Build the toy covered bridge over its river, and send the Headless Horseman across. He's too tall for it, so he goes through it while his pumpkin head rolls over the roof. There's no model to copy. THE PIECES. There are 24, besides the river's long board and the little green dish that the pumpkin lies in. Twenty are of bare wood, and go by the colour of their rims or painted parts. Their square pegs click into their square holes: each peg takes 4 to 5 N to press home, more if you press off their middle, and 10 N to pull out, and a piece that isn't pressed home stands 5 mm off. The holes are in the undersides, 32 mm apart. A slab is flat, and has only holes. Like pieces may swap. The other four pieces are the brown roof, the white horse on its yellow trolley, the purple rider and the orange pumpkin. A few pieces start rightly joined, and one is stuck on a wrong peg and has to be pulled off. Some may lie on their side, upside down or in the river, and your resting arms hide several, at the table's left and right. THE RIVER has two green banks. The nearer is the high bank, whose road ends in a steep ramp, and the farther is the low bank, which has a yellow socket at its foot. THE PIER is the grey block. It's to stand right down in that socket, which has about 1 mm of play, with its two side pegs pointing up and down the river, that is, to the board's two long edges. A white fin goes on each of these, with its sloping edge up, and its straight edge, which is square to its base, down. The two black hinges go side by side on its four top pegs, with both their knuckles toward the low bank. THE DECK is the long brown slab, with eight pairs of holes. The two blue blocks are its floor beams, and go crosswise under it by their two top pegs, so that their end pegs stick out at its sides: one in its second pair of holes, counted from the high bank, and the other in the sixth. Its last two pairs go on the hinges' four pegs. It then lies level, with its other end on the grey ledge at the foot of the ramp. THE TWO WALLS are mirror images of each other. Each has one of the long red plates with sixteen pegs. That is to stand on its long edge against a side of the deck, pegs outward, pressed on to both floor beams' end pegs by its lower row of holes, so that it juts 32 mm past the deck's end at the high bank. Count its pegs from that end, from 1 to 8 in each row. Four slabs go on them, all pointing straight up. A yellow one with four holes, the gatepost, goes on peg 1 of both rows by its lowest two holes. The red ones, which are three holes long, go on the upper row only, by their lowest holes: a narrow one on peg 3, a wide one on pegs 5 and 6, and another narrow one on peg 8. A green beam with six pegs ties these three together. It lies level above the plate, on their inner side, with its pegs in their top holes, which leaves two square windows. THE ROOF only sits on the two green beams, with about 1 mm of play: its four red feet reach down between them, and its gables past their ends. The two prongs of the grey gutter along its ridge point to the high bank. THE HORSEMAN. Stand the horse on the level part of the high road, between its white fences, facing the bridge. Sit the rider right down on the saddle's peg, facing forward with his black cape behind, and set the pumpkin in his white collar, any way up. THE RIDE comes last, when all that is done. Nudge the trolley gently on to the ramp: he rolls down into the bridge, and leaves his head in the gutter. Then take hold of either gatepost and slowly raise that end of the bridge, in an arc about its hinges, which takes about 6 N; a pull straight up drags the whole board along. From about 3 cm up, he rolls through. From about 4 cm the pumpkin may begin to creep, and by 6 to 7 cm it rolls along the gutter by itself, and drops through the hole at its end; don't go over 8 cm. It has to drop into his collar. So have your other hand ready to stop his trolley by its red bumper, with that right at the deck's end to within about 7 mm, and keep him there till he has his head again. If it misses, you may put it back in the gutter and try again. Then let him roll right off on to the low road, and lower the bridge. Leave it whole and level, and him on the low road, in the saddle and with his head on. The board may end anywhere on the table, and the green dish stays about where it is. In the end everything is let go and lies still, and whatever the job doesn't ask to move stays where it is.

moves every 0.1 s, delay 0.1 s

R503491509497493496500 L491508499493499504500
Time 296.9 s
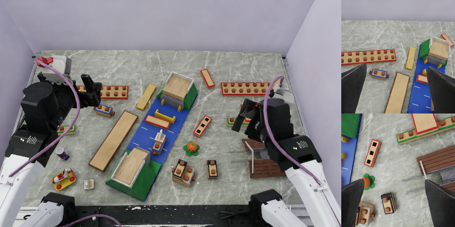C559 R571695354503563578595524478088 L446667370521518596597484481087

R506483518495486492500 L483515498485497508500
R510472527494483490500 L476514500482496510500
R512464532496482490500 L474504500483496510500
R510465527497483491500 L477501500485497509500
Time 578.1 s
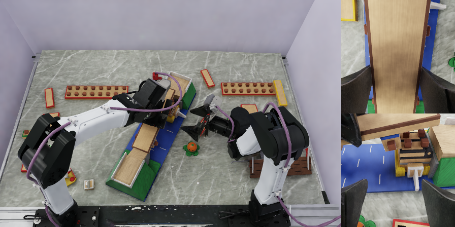C559 R523725375411509544544501590078 L495724374525581553593496463064

L501503496497502501490
L501503496497502501490
L501503496497502501490
L501503496497502501490
L501503496497502501490
L501503496497502501490
L501503496497502501490
L501503496495502502490
L501503495493503503490
L502504494491503504490
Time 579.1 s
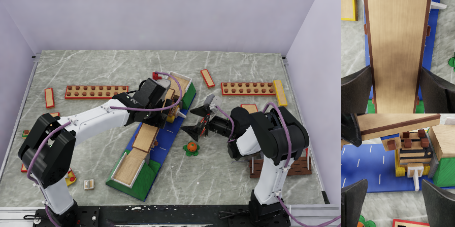C559 R523725375411509544544501590078 L495724374524582552593496463064

L502504493490503504490
L502504493489503504490
L502504493489503504490
L502504492489504504490
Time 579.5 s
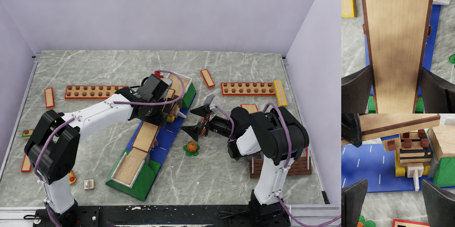C559 R523725375411509544544501590078 L495724374521586546593497463064

L502504492489504504490
L502504492491504502490
L502504492493504501490
L502504492495504500490
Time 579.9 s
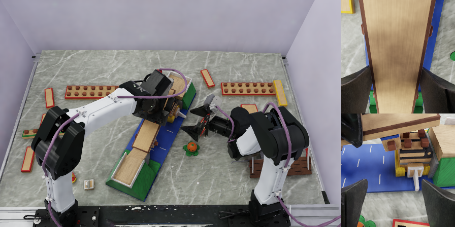C559 R523725375411509544544501590078 L495724374519589541593497463064

L503504492495504501490
L503504492495503501490
L503504492495503501490
L502504492496504501490
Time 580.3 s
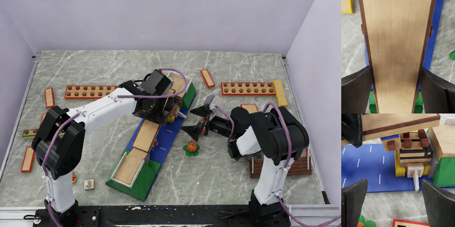C559 R523725375411509544544501590078 L495724374519589540593497463064

L502504493496504501490
L502504492496504501490
L502504493496503500490
L503504492493504501490
L503505491491504502490
L503505490489504503490
L503505490488505503490
L503505489488505503490
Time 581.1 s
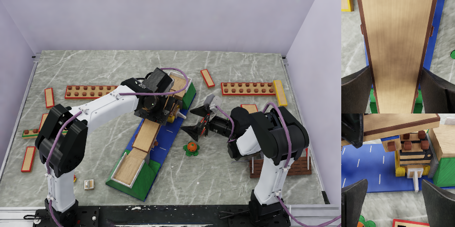C559 R523725375411509544544501590078 L495725374517592536593497463064

L503504488487505503490
L503504488487505503490
L504504488487505502490
L504505488489505501490
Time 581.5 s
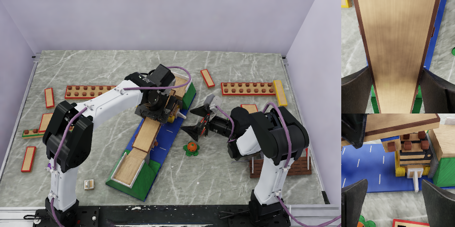C559 R523725375411509544544501590078 L495725374514595528593498462064

L504505488491504500490
L504505488493504499490
L504504488493504499490
L504505488493504499490
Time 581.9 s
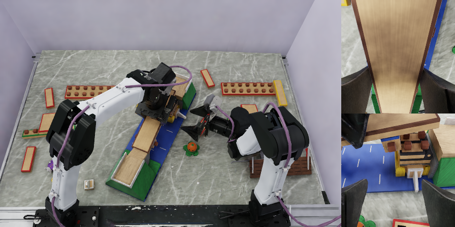C559 R523725375411509544544501590078 L495725374513595527593498462064

L504504488493504499490
L504504488493504499490
L503504489494504499490
L502504490494503500490
L502505490495502500490
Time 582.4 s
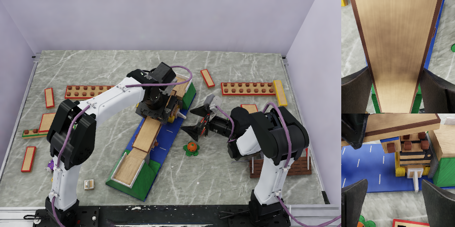C559 R523725375411509544544501590078 L495725374514596525592496461064

L501505490495502500490
L501505490495502500490
L501505490495502500490
L501505490493502501490
L502505489491502502490
L502505488489502503490
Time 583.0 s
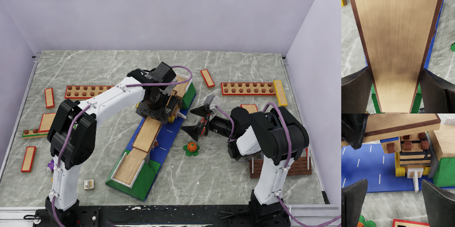C559 R523725375411509544544501590078 L495725374514596523592497460064

L502506487488502503490
L502505487488502503490
L502505486487502502490
L503505486487502502490
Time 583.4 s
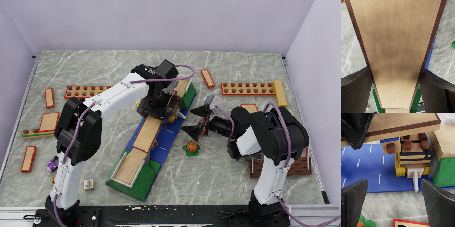C559 R523725375411509544544501590078 L495726373510598517592497460064

L503505485487502502490
L503506486489502501490
L503506486491502500490
L503506486492502499490
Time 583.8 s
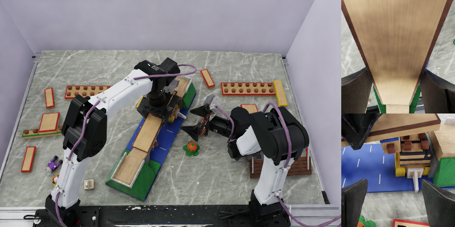C559 R523725375411509544544501590078 L495726373508599512592497460064

L503506486493502499490
L503506486493502499490
L503506486493502500490
L503506486493502500490
L503506486493502500490
L503506486493502499490
L503506486493502499490
L501497484492502500490
L498489482491502501490
L494479483491503501490
L490471484492503501490
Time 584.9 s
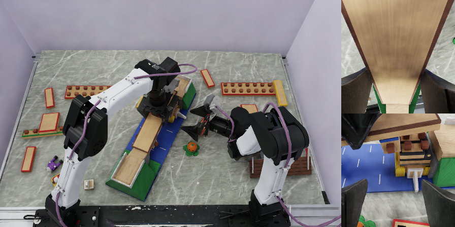C559 R523725375411509544544501590078 L495724373508599509591497460064

L480467486493503501490
L470468488495503501490
L464468498500504500490
L463464513508504497490
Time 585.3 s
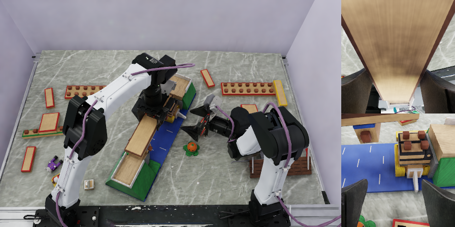C559 R523725375411509544544501590078 L489718366505600495591494460064

L464464512509505498490
L463470513510506499490
L463479517511507499490
L459486519511508500490
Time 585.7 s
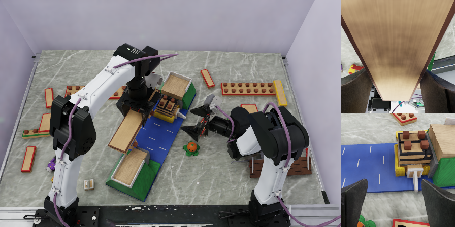C559 R523725375411509544544501590078 L477710364503600492591494458064

L469489521511507500490
L469495524513506500490
L468501526514506499490
L462507526514506500490
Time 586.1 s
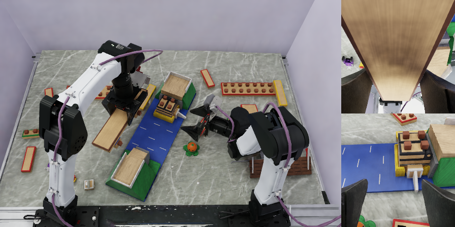C559 R523725375411509544544501590078 L466711363501599488589493456064

L463515530516506499490
L467523534517505499490
L472530534517505499490
L482522535518505499490
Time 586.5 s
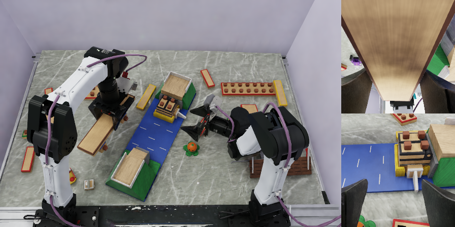C559 R523725375411509544544501590078 L454718362501599485589493456064

L485525534518505499490
L486526533518504500490
L485529531517503500490
L485526531517502501490
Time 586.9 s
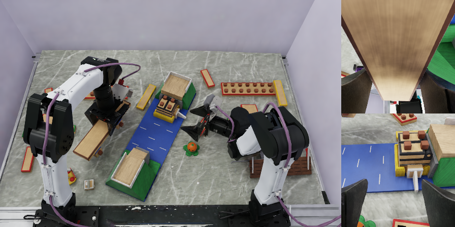C559 R523725375411509544544501590078 L449728362501599484588492454064

L488521531516502501490
L491518529515502501490
L494515526514502501490
L494514524513502501490
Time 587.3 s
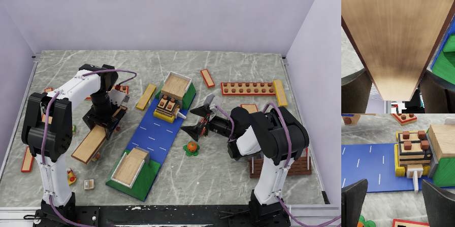C559 R523725375411509544544501590078 L447734362501599485589492454064

L494513523512502502490
L494512524512502502490
L494512524512502502490
L493513522511502502490
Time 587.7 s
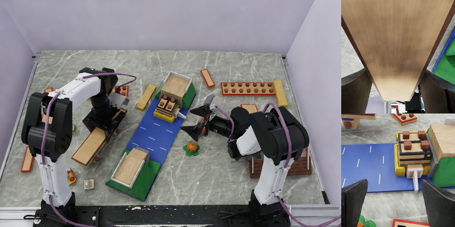C559 R523725375411509544544501590078 L447736361501599485589492454064

L493513522510501502490
L493511523511501502490
L494509524511501502490
L495509524511502502490
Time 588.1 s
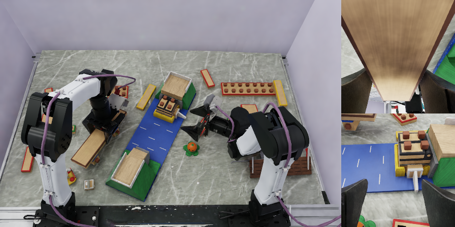C559 R523725375411509544544501590078 L446737360501599484589492455064

L495508524511502502490
L495508524511502502490
L495508524511502502490
L496507522510502502490
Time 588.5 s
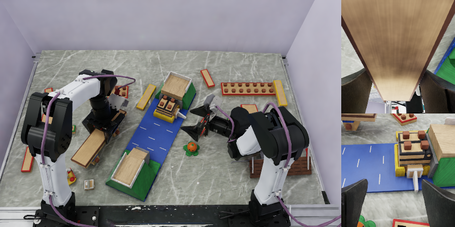C559 R523725375411509544544501590078 L445738361500599486588494454064

L498505520509501501490
L500504516507501500490
L501503511505500500490
L502502506
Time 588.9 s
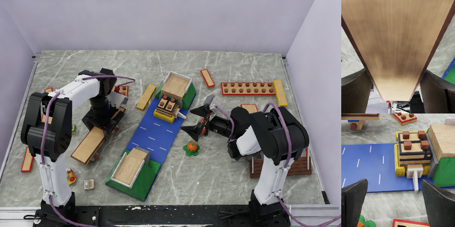C559 R523725375411509544544501590078 L444739366498600493588498452064

L501501502
L501501500
hold
L501500498
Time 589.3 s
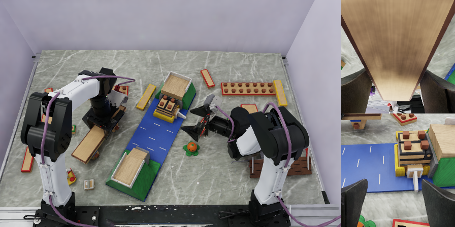C559 R523725375411509544544501590078 L444739366498600494588499452064

L501500498
L501500498
hold
L501503500497499501490
L501506502495499503490
L501508502495499502490
L501504504498499502490
L501503503
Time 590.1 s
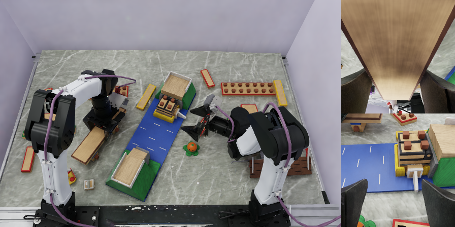C559 R523725375411509544544501590078 L444741366497599489588498453064

L501503504
L501503504500499501515
L501503504500499501515
L501503504500499501514
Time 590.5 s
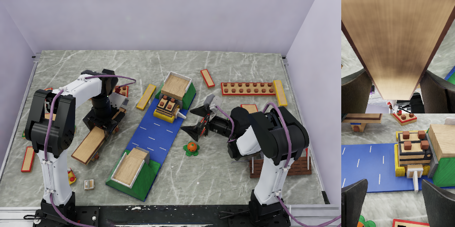C559 R523725375411509544544501590078 L444742365496599488588498453076

L502501505
L502498506
L503497506
L502497504
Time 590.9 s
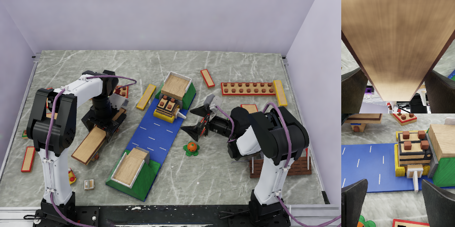C559 R523725375411509544544501590078 L444742366496599488589498454078

L501485498499500500500
L499472491496500501500
L502458497498500500500
L504450501501500498500
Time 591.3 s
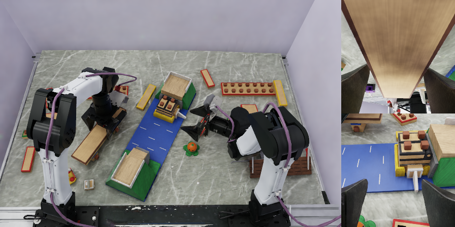C559 R523725375411509544544501590078 L444738368496599488589498454078

L505458506509500493500
L505468507515499489500
L502478502520499486500
L501485501523499483500
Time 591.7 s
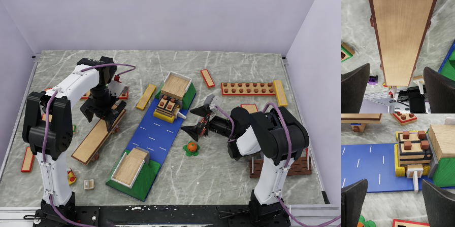C559 R523725375411509544544501590078 L446728370501600499589499454078

L500490501525499482509
L501491505527500482509
L503491509530502482507
L504490510532504483500
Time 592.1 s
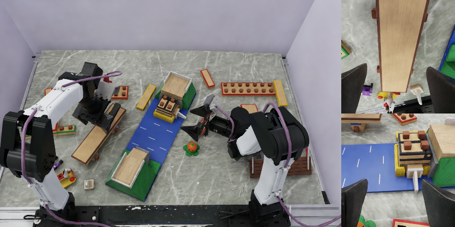C559 R523725375411509544544501590078 L444727366514597519591495458086

L504489511533505484500
L504487512534505485500
L503486513535506486500
L502486512535506487500
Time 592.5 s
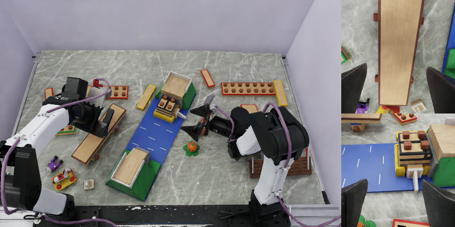C559 R523725375411509544544501590078 L443727364525587543590495457086

L503491511527506491500
L504494511520506494500
L506497512513505497500
L504501508509504498500
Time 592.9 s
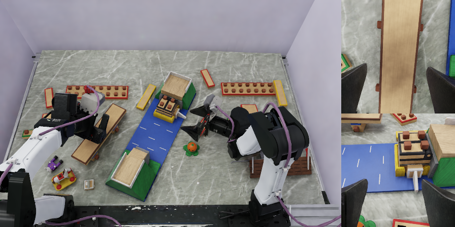C559 R523725375411509544544501590078 L442727365531576557589497455086

L503503504507504498500
L502505502506503498500
L503507500505504498500
L502504501505503499500
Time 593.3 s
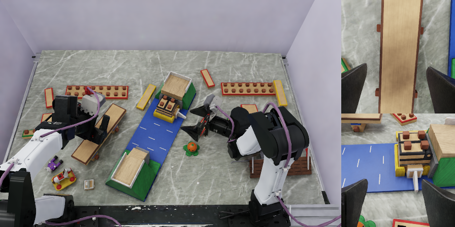C559 R523725375411509544544501590078 L443729365531575558589497455086

L502501502505503499500
L502499503505503499500
L502499503505503499500
L502500502504503499500
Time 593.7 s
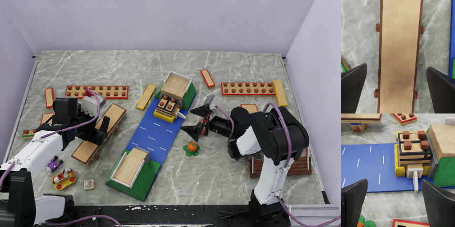C559 R523725375411509544544501590078 L443730365532574559589498455086

L501499501504503499500
L501497502503502499500
L501496502503502499500
L501496502
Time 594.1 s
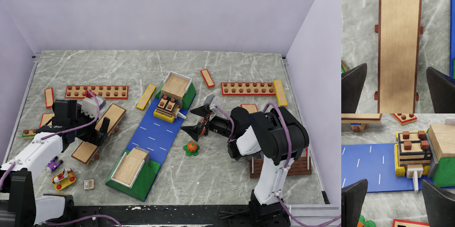C559 R523725375411509544544501590078 L443730365534573560588498453086

L500498500
hold
L500501499
L500502499
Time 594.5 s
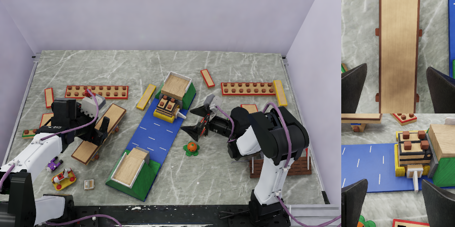C559 R523725375411509544544501590078 L443730366535571561588498452086

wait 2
L500505496499501501500
L501508492
L501508493
L501504496
L502505504502501500500
L503508506
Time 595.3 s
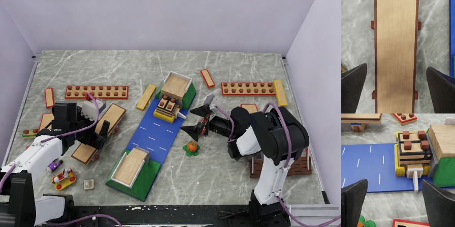C559 R523725375411509544544501590078 L443732363535572560588498452086

L504512506
L504512505
L504510505
L505509506
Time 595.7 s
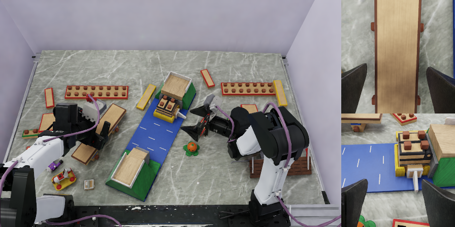C559 R523725375411509544544501590078 L443735365535572560588498452086

L505510505
L506512504
L505512504
L505510504
